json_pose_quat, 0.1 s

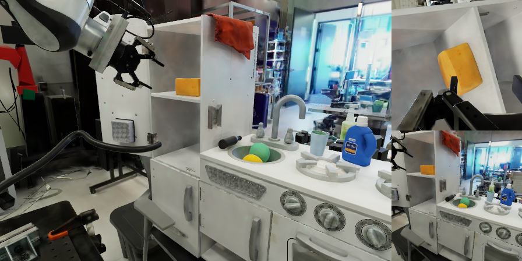R 590 215 222, 86 -13 -50, -47 20 -86, 70. Camera 237 -430 253, 59 76 -26, 79 -62 0
{"arm": {"position": [0.590, 0.215, 0.222], "rotation": [0.351, -0.523, 0.690, -0.358], "gripper": 0.070}}

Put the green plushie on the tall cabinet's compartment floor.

{"arm": {"position": [0.585, 0.175, 0.216], "rotation": [0.336, -0.501, 0.735, -0.311]}}
